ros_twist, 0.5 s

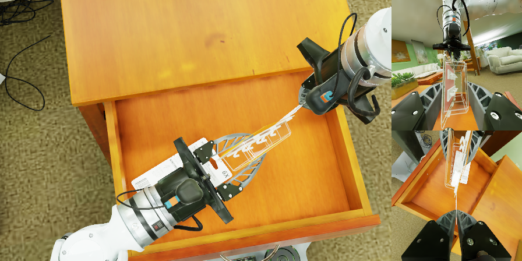R 385 -192 138, 9 29 -95, 84 49 23, 1. L 327 -85 121, 34 -93 12, -90 -36 -23, 30. Camera 93 52 948, 32 -7 -94, -21 -98 0

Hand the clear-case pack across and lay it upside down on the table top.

right_twist: {linear: {x: 0.000, y: -0.002, z: 0.006}, angular: {x: 0.00, y: 0.00, z: 0.00}}
right_gripper: {position: 0.041}
left_twist: {linear: {x: -0.001, y: 0.000, z: -0.002}, angular: {x: 0.01, y: 0.00, z: 0.00}}
left_gripper: {position: 0.000}
